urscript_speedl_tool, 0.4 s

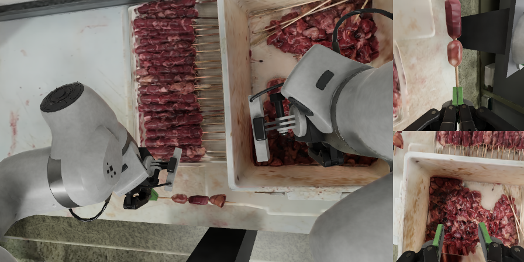R 13 570 -21, -31 95 -6, -20 0 98, 54. L -302 678 -203, 6 78 -63, 2 -63 -78, 2. Camera 859, -28 96 -8, 96 28 0

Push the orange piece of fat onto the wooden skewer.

speedl(in_tool([-0.002, 0.002, -0.001, 0.00, 0.00, 0.00]), a=5) # right
rq_move(103) # right
speedl(in_tool([-0.014, -0.060, 0.115, 0.47, 0.00, 0.04]), a=5) # left
rq_move(254) # left
